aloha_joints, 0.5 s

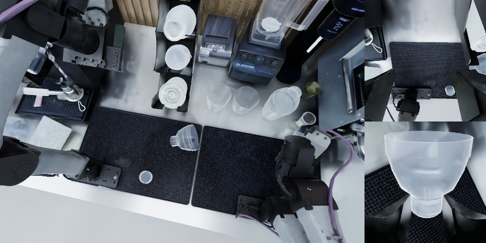R joints 12 39 20 -32 38 20, 190 -368 80, 60 -51 -61, -46 -85 25, 43. L joints -14 85 106 -84 -6 -13, 277 249 300, 45 -1 -89, 0 -100 1, 87. Camera 17 -15 740, 31 7 -95, 21 -98 0
[-0.248, 1.492, 1.855, -1.475, -0.101, -0.230, 1.00, 0.208, 0.687, 0.341, -0.559, 0.670, 0.349, 0.49]

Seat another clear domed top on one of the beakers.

[-0.248, 1.492, 1.855, -1.475, -0.101, -0.230, 1.00, 0.243, 0.720, 0.390, -0.649, 0.677, 0.264, 0.00]
